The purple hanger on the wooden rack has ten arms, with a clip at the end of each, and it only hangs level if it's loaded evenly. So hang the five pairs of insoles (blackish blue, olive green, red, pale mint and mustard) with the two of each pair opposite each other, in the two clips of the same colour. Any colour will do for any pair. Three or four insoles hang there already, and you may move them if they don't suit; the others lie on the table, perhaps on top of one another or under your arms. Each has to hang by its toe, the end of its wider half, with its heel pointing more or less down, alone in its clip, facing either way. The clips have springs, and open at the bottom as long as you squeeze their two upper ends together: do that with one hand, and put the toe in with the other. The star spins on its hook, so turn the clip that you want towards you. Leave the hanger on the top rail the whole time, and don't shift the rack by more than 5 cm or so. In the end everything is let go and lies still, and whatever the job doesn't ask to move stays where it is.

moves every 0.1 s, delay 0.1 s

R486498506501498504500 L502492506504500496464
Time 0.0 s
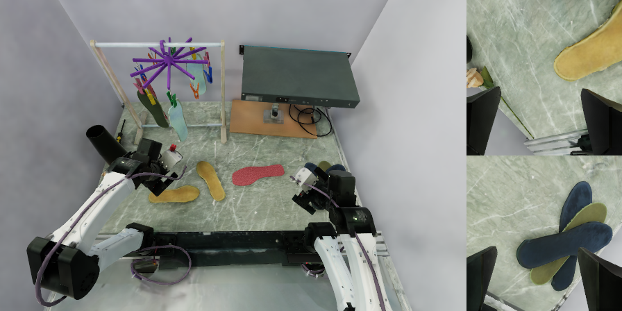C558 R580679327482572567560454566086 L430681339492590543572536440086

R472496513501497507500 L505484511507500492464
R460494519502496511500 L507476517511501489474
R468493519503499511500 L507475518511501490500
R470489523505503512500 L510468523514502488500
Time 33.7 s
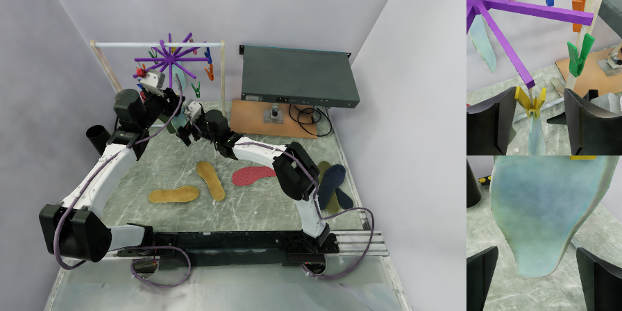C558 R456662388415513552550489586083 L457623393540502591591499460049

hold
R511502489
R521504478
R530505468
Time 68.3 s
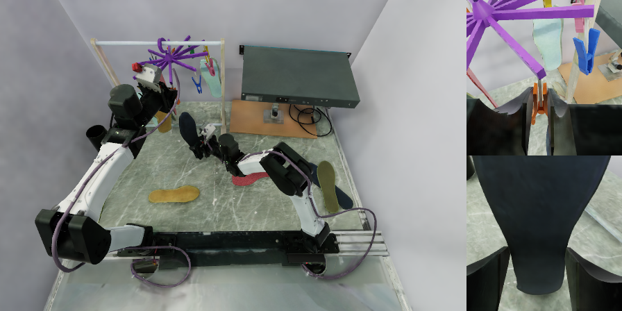C558 R464685385416508553553496585058 L457617392540501592592500460013

R490473506508497506490 L500503500
R492472505507498506490 L500503500
R493472505507498506490 L500503500
R493473505507499506490 L500503500
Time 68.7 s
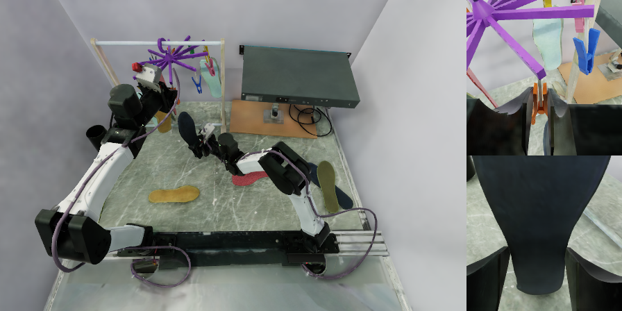C558 R463685386415507552552494585058 L457617392540501592592500460013

R493473505507499506490 L500503500
R494475504506499506490 L500503500
R496483502504499504490 L500503500
R499492500 L500503500
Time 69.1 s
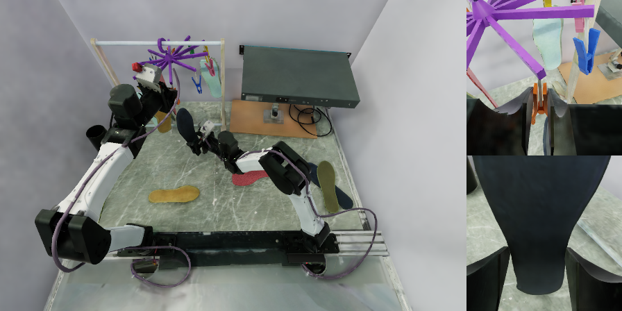C558 R461680387414500552551492585058 L457617392540502592592500460013

L500503500
L500502500
L500502500
L500502500
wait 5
R499495501
R497490501
R497481501
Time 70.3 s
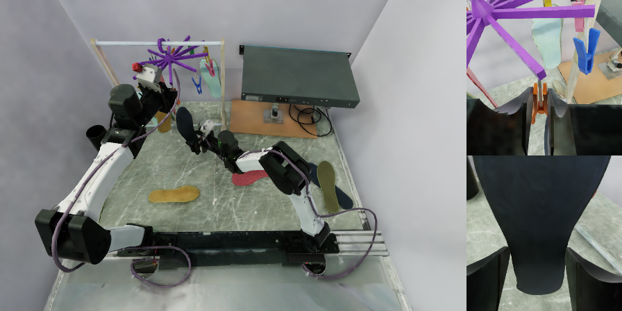C558 R461678387414499551551492586058 L457618392540502592592499460013

R497472501
R498462501
R498451500
R498455500
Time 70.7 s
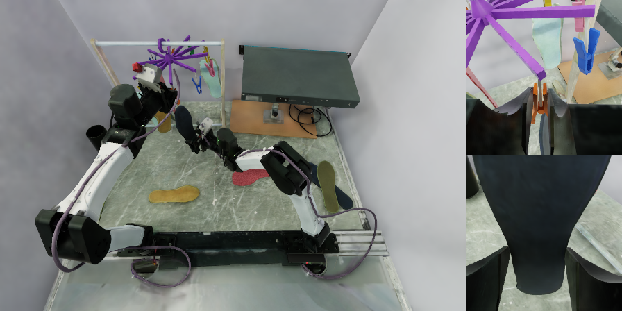C558 R460676388414501551551493586058 L457618392540502592592499460013

R499466499
R500481499
R500492498
R500493499
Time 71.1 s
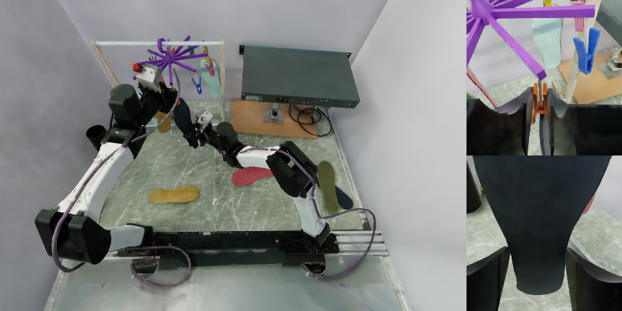C558 R460668388414499551551492586058 L457618392540502592592499460013

R500491499
R500489499
R499488499
R499487499
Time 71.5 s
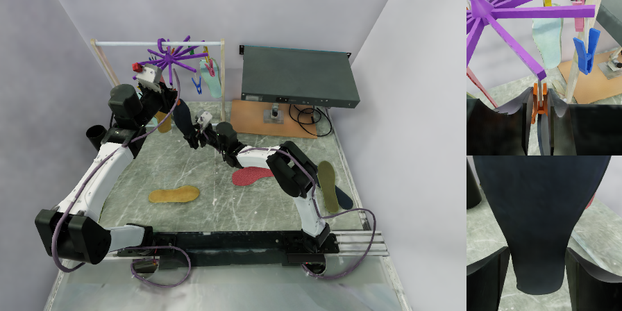C558 R460669388414501551551493586058 L457618392540503592592499460013

R499490499
R499496499
hold
hold
